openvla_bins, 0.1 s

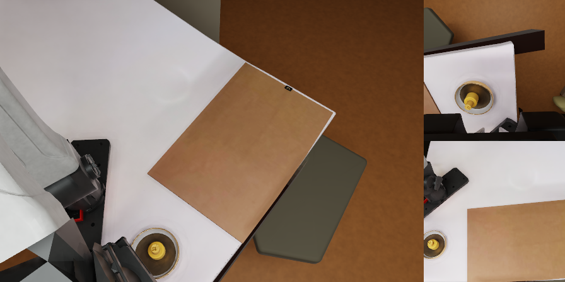R -120 158 431, 5 36 93, -76 62 -20, 20. Camera 536, 1 -45 -89

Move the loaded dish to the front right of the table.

128 128 128 128 128 128 69
